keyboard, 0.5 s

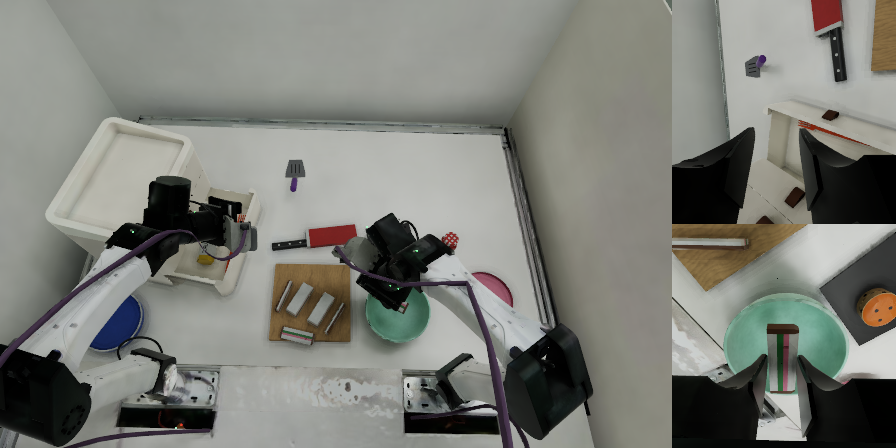R 131 846 270, -22 97 11, 52 3 86, 26. L -198 760 422, 65 60 47, -3 64 -77, 42. Camera 963, 2 88 47, 100 -2 0

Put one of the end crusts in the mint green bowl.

R> d11 f26 s12 k1 l1 x2
